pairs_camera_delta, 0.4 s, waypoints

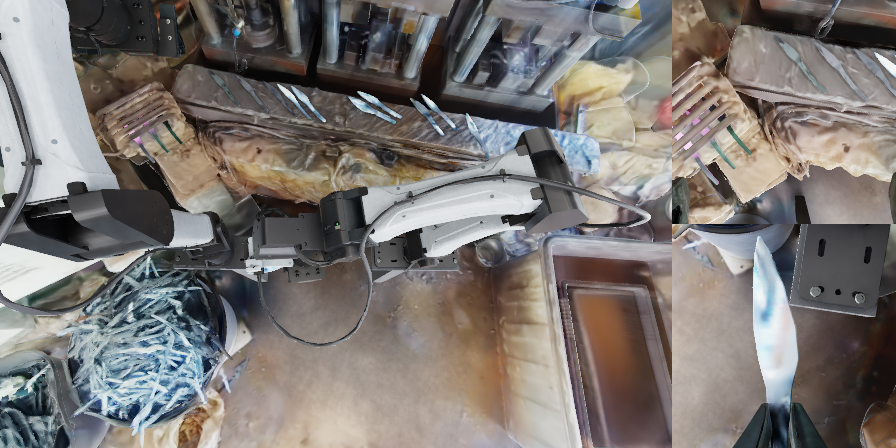R -91 75 593, -42 32 85, -16 -95 27, 11. L -301 -286 472, -6 -23 97, 100 0 7, 98. Camera 1216, 5 -28 -96

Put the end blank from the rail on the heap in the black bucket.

R: position x=-115 y=+98 z=-34 rotation rx=-1.2 ry=-11.5 rz=-6.3 grip=-11 | L: position x=+0 y=+0 z=+0
